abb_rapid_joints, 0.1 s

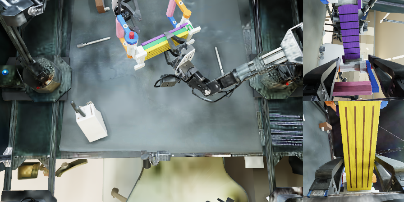R joints 18 8 31 -103 74 52, 65 -16 244, 77 63 -1, 13 -14 98, 54. L joints 48 15 17 -85 96 23, 114 75 258, -77 -63 0, 10 -12 99, 63. Camera -291 28 1039, 18 1 -98, -1 -100 -1
T_ROB_R: MoveAbsJ [18.2,7.7,30.6,-102.5,74.0,51.9], vmax, fine, tool0;
T_ROB_R: g_MoveTo 53.6;
T_ROB_L: MoveAbsJ [47.9,14.8,16.6,-85.4,95.7,23.0], vmax, fine, tool0;
T_ROB_L: g_MoveTo 62.8;

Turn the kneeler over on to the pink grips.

T_ROB_R: MoveAbsJ [17.9,6.9,31.2,-102.5,72.6,51.3], vmax, fine, tool0;
T_ROB_R: g_MoveTo 12.6;
T_ROB_L: MoveAbsJ [53.5,16.8,14.4,-82.5,100.1,22.3], vmax, fine, tool0;
